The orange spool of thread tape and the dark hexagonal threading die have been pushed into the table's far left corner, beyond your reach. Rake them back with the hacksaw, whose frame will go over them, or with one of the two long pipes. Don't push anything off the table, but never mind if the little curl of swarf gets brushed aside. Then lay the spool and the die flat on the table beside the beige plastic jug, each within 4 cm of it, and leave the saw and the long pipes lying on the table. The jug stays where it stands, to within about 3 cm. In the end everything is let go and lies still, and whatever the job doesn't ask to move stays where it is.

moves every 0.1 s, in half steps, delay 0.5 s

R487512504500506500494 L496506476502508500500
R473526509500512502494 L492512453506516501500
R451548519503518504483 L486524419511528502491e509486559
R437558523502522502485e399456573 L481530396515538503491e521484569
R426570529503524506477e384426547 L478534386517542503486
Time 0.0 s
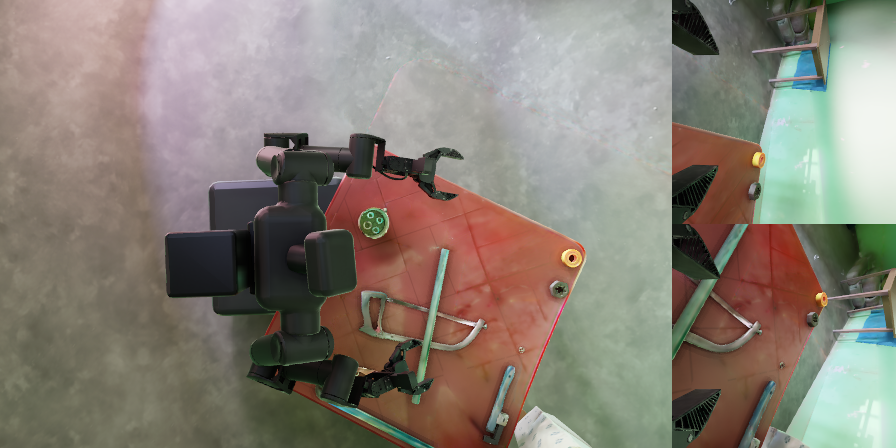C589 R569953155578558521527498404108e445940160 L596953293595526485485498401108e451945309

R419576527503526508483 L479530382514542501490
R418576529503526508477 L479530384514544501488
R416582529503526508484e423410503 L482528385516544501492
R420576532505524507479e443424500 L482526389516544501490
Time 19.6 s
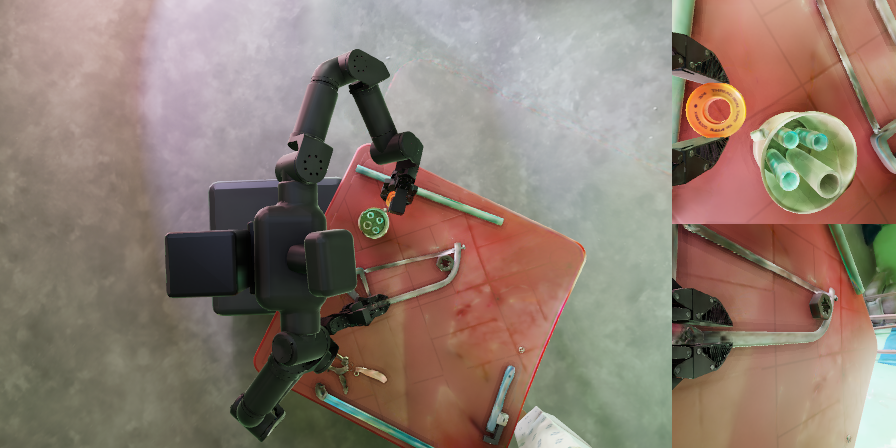C589 R537997193575561524531500405019e438912126 L542991277490593464403500526057e502894360

R494504501
R494504501
R496502501
hold
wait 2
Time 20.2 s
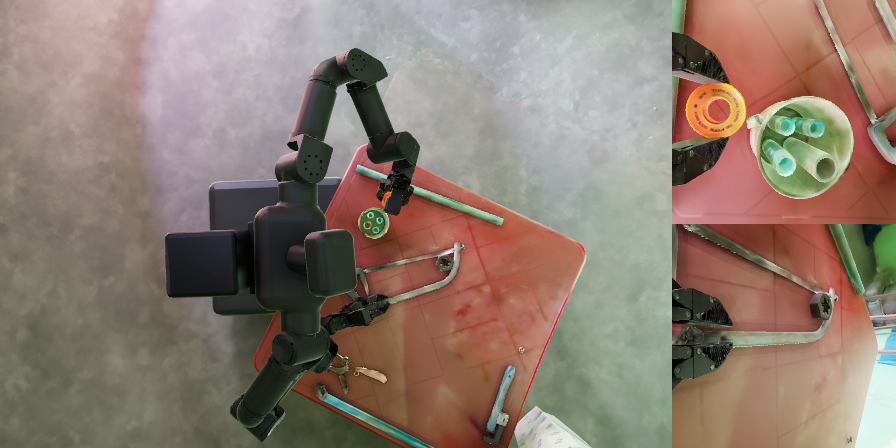C589 R537997193575561525531500405019e438912126 L540991277489593464404500528057e500894361

hold
R510488508 L500514500
R519472515 L500528500
R523440506502504498490 L494540499
R523412490503508495490 L494542499
R519438456503520495490 L494534499
R516476430503530495490 L494526499
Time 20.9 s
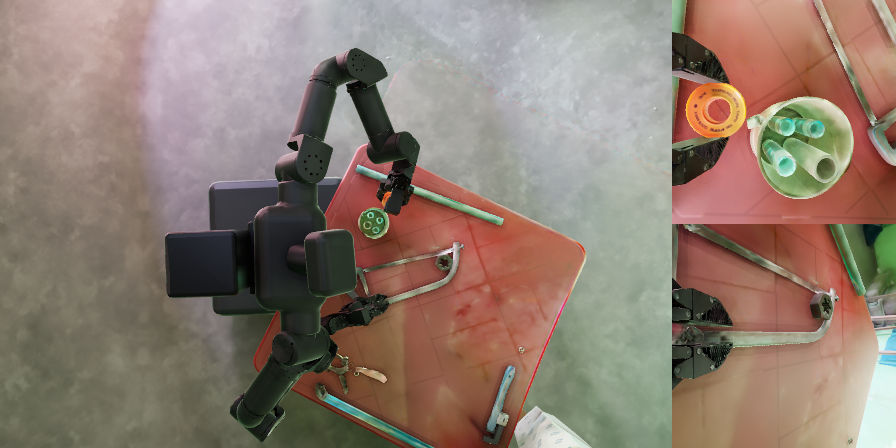C589 R537997194575562525531500405019e438911126 L540991277490593464404500527057e501894361

R516496416504536497490e453496531 L494514499500500500520
R515496414504538497490e452502537 L494506499500500502520
R517508416504536497490 L494502499500500502518
R516522420502534498490 L496502499500500500508
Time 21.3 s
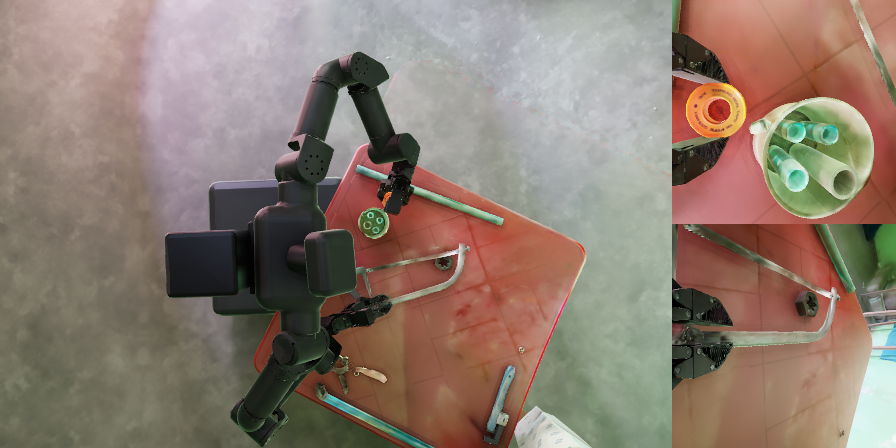C589 R539988193575562522527501404019e438909124 L541997277490593464404500527057e502896360

R513538449502522498490 L500482500
R512548478501510496490 L500462502
R509540494 L527440503
R510524498 L546430506
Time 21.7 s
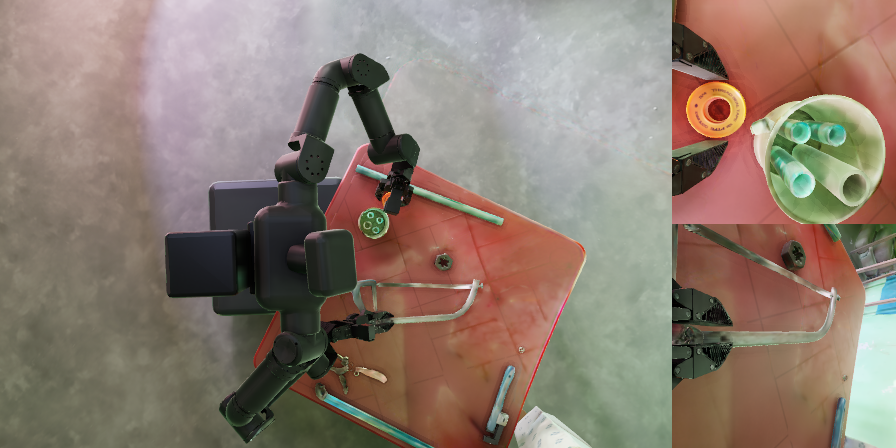C589 R541987177578562505503503400019e430907129 L540999277490593464404500527071e502897359

R512504498e497514517 L583450497
R509498496e494508513 L607476487
R505498495 L604490459
R503498495 L593494439e571536443
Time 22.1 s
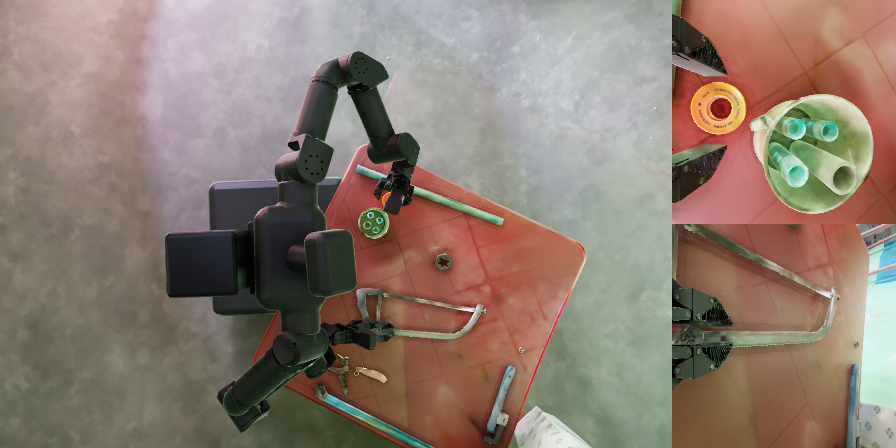C589 R541997169578562495491504400019e428912134 L540995278489593464404499528075e502896360

R503498495 L571496418e570540435
R503498495 L557500409
R503498495 L548502402500500500505
R503498495 L550500404500500500505
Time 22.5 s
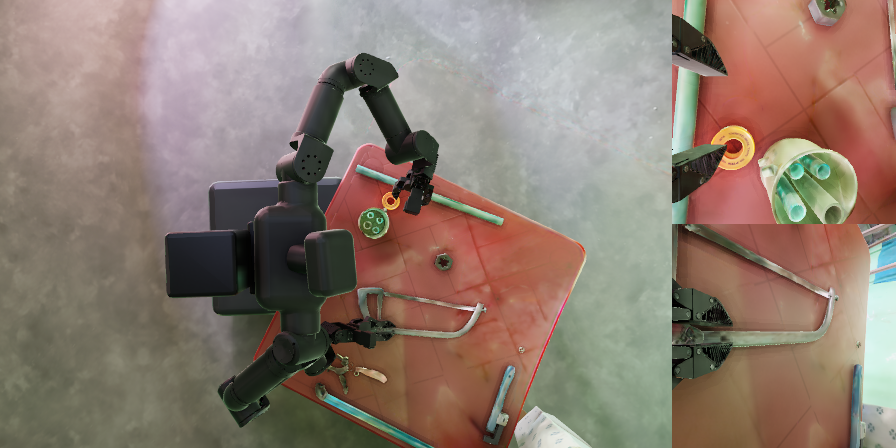C589 R542999169579561496491504401019e428914137 L556987276489593464404500528075e509895356

R504500497 L548498404500500500505
L550500406
L547500408
L544500415
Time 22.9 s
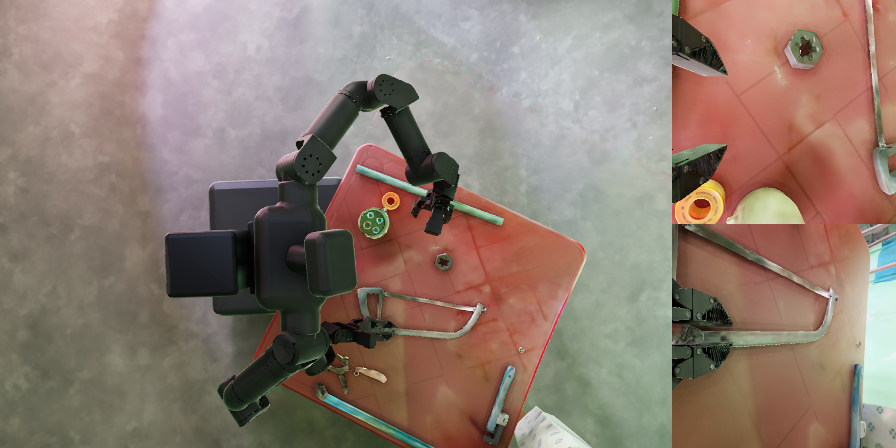C589 R542999169579561495491504401019e427914137 L571987260490593464404500527076e523901343

L533500437
L525498457e512510451
L513498481e504510477
L500500490
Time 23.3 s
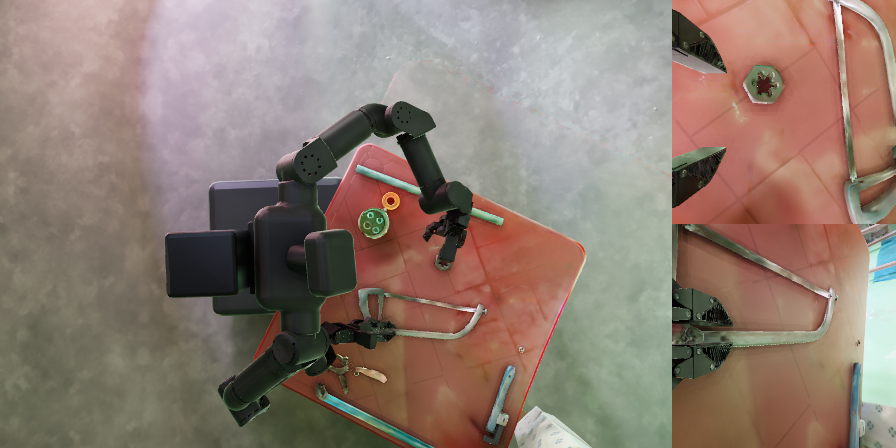C589 R543999168579561495490504401019e428915137 L580987240490593464404500528081e534905326

hold
hold
hold
R498500500500500500531 L495520493500502502496
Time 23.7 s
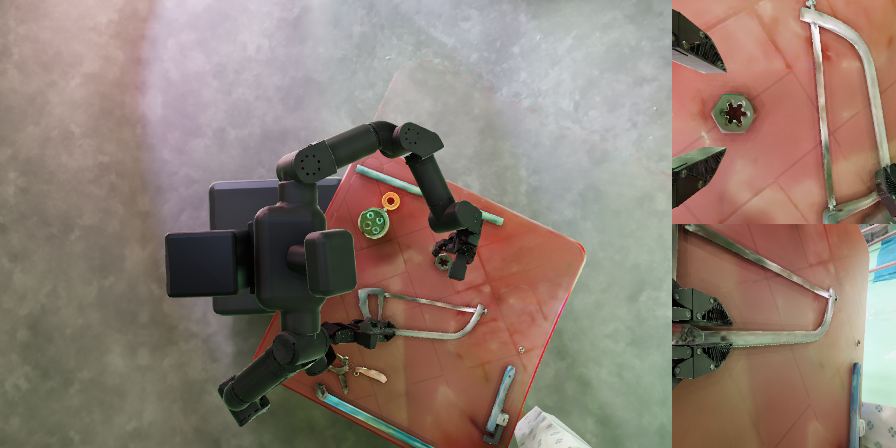C589 R543999168579561495490504401019e428915137 L587987229490593465404500528081e539906314

R498500500500500500531 L492540487500506502500
R498500500500500502527 L488552488500506500494
R498502500500500502511 L490554492500502500495
R500478500 L491548495
R500456500 L493540497
R486436502500500500520 L498522498500502500460
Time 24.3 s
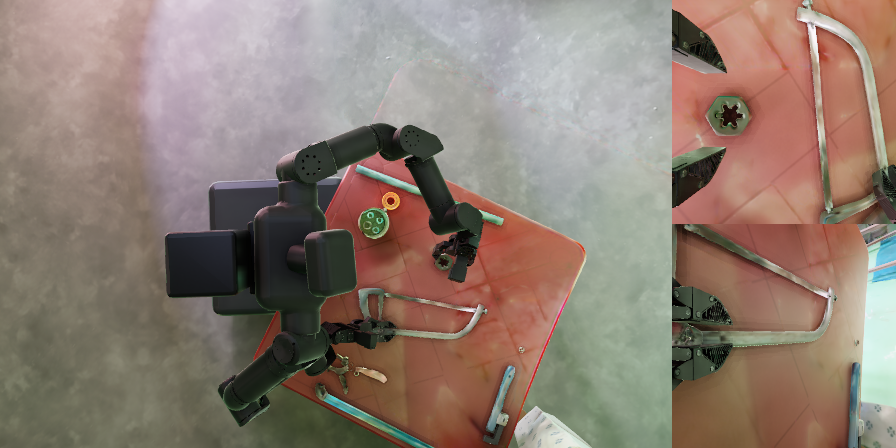C589 R543998168579561495490504401030e428915137 L586989227489593464404500528079e539908312

R472426503500498500520 L498508498500502500460
R456426504500498502540 L498502500500500500460
R450426503500500502532e460416495 L498502500500500500460
R456444504500500502535e466430502 L498502498500500500460
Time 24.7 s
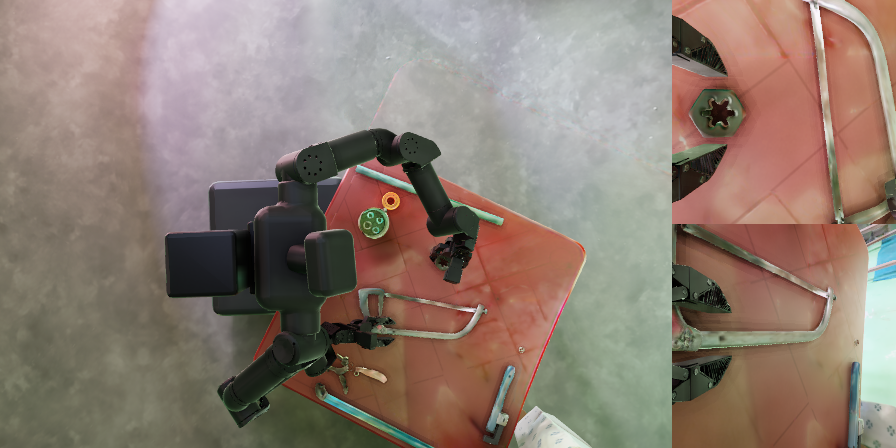C589 R543996168579561495490504401048e427913136 L585998226489593464405500530074e538912308

R465460500500500502522 L498502498500500500460
R482482499500500502512 L498482500
R492496501 L498462500
L484444511500512500490
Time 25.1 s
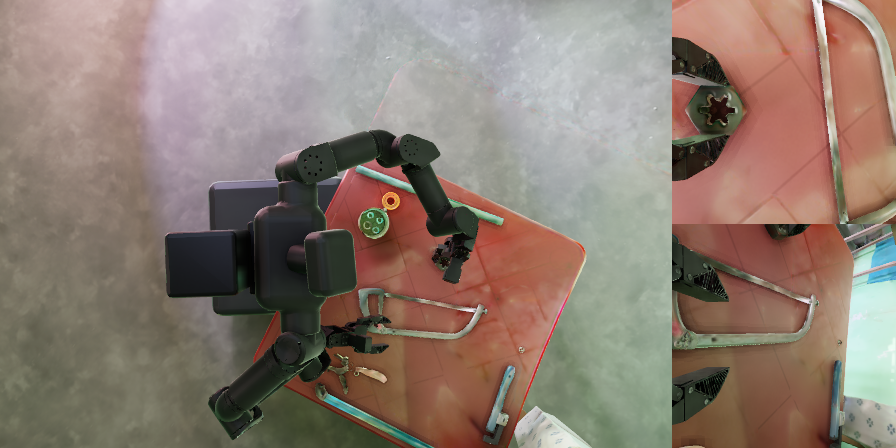C589 R537981169579561495490504401079e423901132 L585999226489593464405500531052e537912308

L470440524498524498490
L452466541498536498490
L440490551500542498490
L433502555502542500490
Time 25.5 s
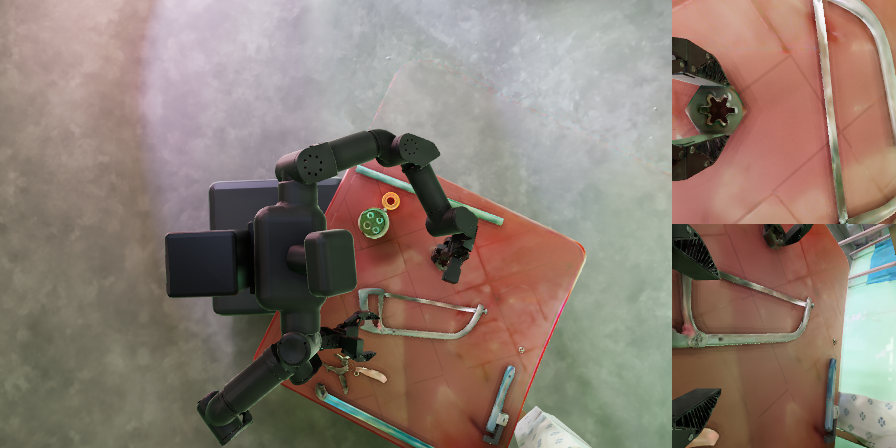C589 R532974169579561495490505401107e419892132 L584999226488593465405499530052e537912309

Re510498488 L434500552500544500490
Re512498488 L436500552500544500490
L436502554500542500490
L436502552500542500490
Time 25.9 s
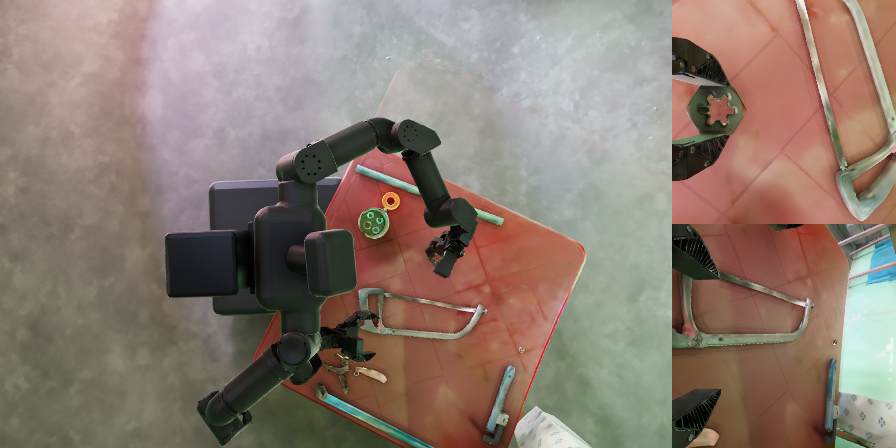C589 R532974169579561495490505401108e419892132 L576991232482593467412500548052e537907318

L436500552500542500490
L452500539500532500490e482502526
L466500528500522500490e485504519
L483498509498510500490
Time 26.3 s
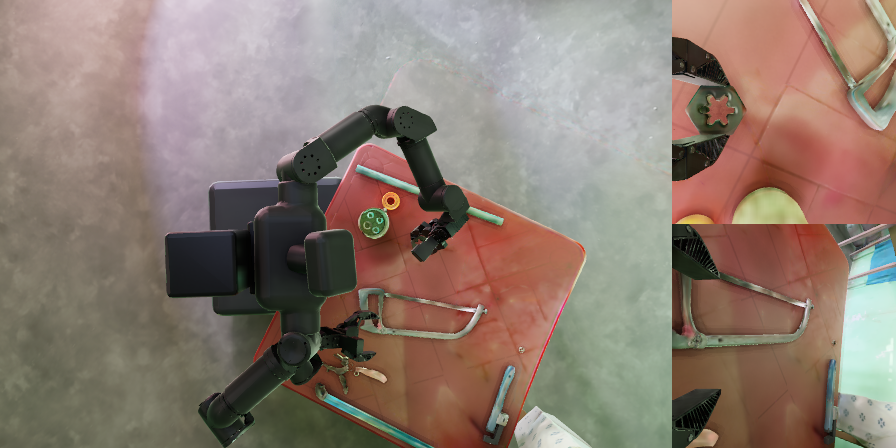C589 R532974169579561495490505401108e420892131 L562992243472593475432500573052e534905327

L496496503
hold
hold
hold
